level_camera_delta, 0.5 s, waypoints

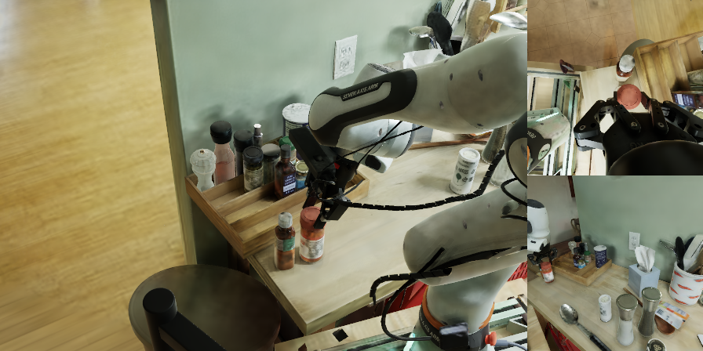R 97 864 866, -34 93 -14, -32 2 95, 55. Camera 984, 0 66 75, 100 1 0

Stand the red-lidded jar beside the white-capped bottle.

R506505504503500498460
